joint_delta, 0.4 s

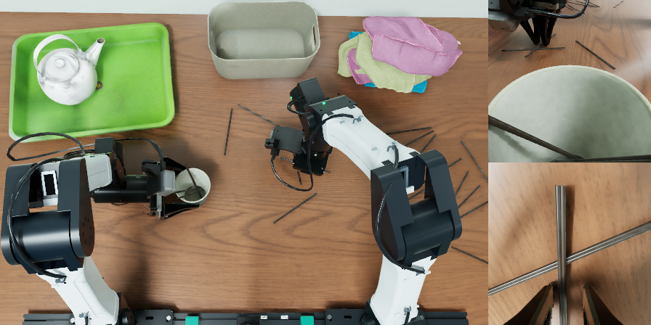R joints 19 119 78 -50 0 -55, 352 -135 13, 0 0 -100, 96 -29 0, 18. L joints 6 114 48 -37 76 103, 274 118 63, 6 -97 -23, -100 -6 0, 67. Camera 44 39 904, 33 -3 -94, -1 -100 3

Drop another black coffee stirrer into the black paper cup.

R500511497503497500482 L500500500500500500499
